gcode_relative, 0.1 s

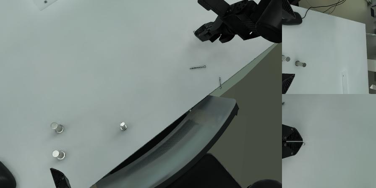R 466 -383 50, 42 17 -89, 38 -93 0, 3. L 379 241 230, 81 -8 -58, -12 -99 -3, 108. Camera 223 40 1002, 20 -15 -97, -61 -79 0

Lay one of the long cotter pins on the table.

T1 G91 G1 X3.4 Y9.5 Z-3.8 A-0.1 B-0.1 C0.6 S0.0
